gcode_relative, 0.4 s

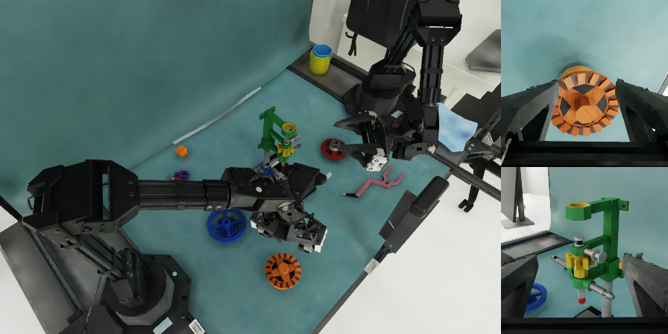R -96 -73 236, 73 67 15, 68 -74 0, 65. L -168 167 130, -10 -16 -98, -93 -33 15, 45. Camera -332 450 824, 43 -42 -80, -69 -72 0

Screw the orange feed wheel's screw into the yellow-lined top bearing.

T1 G91 G1 X-3.8 Y-5.9 Z-10.2 A1.8 B-2.1 C1.8 S66.3
T2 G91 G1 X-11.0 Y21.4 Z1.9 A5.3 B-3.6 C0.2 S44.5
